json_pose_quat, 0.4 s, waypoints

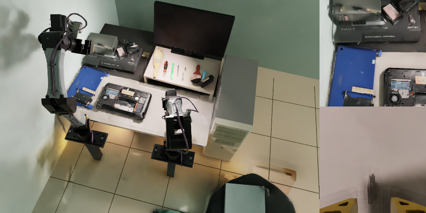R 146 -193 23, 0 -3 -100, -90 -43 1, 25. L 276 275 375, 62 -2 -78, 0 -100 2, 94. Camera -473 -274 1284, 49 12 -86, 23 -97 0
{"right": {"position": [0.146, -0.193, 0.023], "rotation": [0.012, 0.845, -0.535, 0.009], "gripper": 0.025}, "left": {"position": [0.276, 0.275, 0.375], "rotation": [0.009, 0.944, 0.002, 0.331], "gripper": 0.094}}

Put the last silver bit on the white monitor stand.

{"right": {"position": [0.149, -0.192, 0.008], "rotation": [0.011, 0.843, -0.537, 0.009], "gripper": 0.026}}
